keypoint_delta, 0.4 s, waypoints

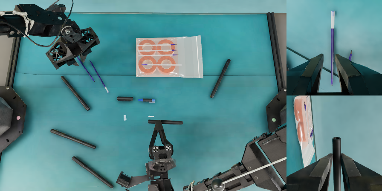R 38 697 135, -11 -1 99, -1 -100 -1, 9. L -206 770 359, -3 100 1, 81 2 58, 14. Camera 801, 0 95 30, 100 0 0

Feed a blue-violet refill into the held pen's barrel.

R500500500500491500500509500 L498510506505501503497501499
